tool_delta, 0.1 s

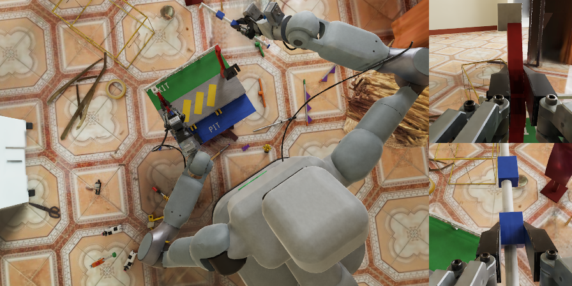R 76 1019 491, -62 68 38, 53 1 85, 20. L -205 1093 231, -51 -2 86, 86 1 51, 12. Camera 1533, 0 100 5, 100 0 0

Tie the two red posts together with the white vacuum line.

R523472497504501495480 L500500500500500500498
